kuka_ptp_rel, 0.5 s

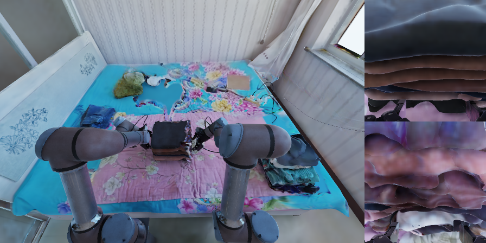R joints 86 -64 116 -140 -51 88, 541 -42 44, 2 61 -79, 100 -4 0, 88. L joints 87 -63 112 -140 -128 -91, 552 245 54, -2 -61 -79, -100 3 0, 88. Camera -113 25 985, 69 0 -72, -2 -100 -2

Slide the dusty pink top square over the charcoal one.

R: PTP_REL {A1 -2.16, A2 -0.73, A3 0.53, A4 1.94, A5 -0.09, A6 -2.76}
L: PTP_REL {A1 1.99, A2 -0.21, A3 -0.91, A4 2.65, A5 0.00, A6 2.53}
